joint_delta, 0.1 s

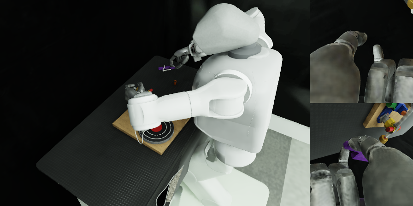R joints 117 -76 -53 101 -69 -12 -7, 439 -310 154, 13 49 -86, -91 40 9, 7, tips -38 -89 191, -35 -101 190, -21 -77 97, -3 -80 91, 17 -87 79. L joints 92 -39 -32 97 -3 -43 17, 506 38 231, 29 -92 -27, 82 39 -42, 22, tips -43 85 193, -41 112 193, -20 80 101, 0 82 92, 19 85 84. Camera -75 837 1086, 35 -61 -71, -86 -51 1

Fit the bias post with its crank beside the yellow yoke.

R522520517532496538561493i500500500r500500500 L538470435541375423573503i500499500r500500500
